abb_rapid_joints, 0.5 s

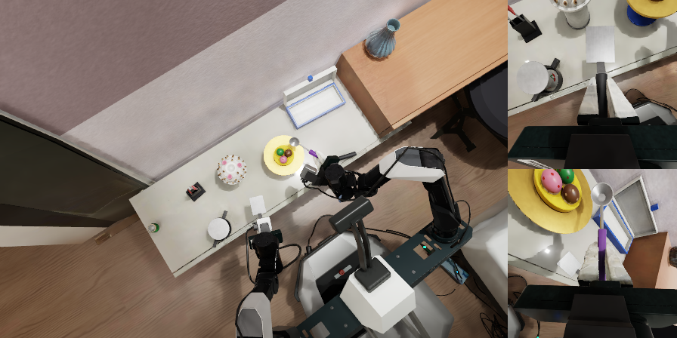R joints 52 103 -54 -43 -61 -44, 410 -115 141, 80 -16 -58, 35 -67 66, 12. L joints -37 74 -34 -23 20 6, 332 180 145, 60 -25 -76, -40 -92 -1, 16. Camera 350 197 1418, 12 -8 -99, -59 -81 0
T_ROB_R: MoveAbsJ [51.5,102.7,-53.6,-43.3,-61.2,-43.8], vmax, fine, tool0;
T_ROB_R: g_MoveTo 11.8;
T_ROB_L: MoveAbsJ [-37.4,74.3,-33.6,-22.7,20.4,6.5], vmax, fine, tool0;
T_ROB_L: g_MoveTo 15.9;

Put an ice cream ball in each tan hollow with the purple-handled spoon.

T_ROB_R: MoveAbsJ [36.3,87.2,-48.8,-27.7,-29.3,-33.1], vmax, fine, tool0;
T_ROB_R: g_MoveTo 0.0;
T_ROB_L: g_MoveTo 0.0;
